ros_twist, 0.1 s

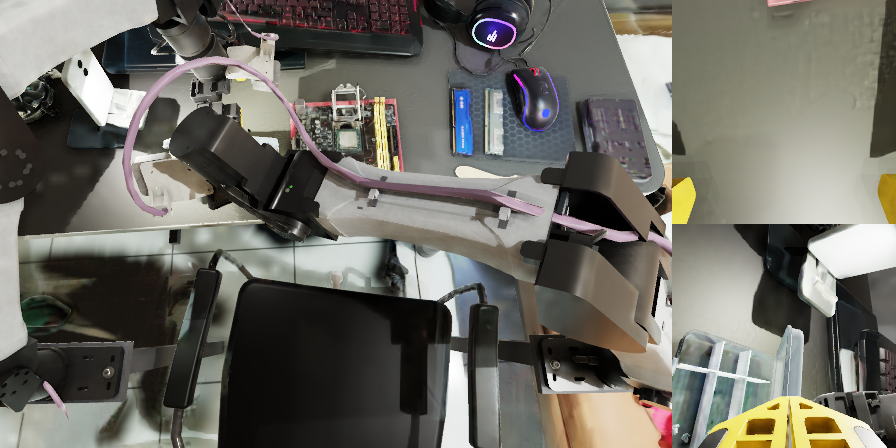R 299 191 101, 54 68 -50, 65 4 75, 0. L 438 159 25, 2 -19 -98, -100 -1 -2, 94. Camera 53 -1 559, 28 -1 -96, -2 -100 1

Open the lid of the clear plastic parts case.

right_twist: {linear: {x: -0.002, y: 0.006, z: 0.000}, angular: {x: 0.00, y: 0.00, z: 0.00}}
right_gripper: {position: 0.000}
left_twist: {linear: {x: 0.000, y: -0.002, z: -0.006}, angular: {x: 0.00, y: 0.00, z: 0.00}}
left_gripper: {position: 0.094}
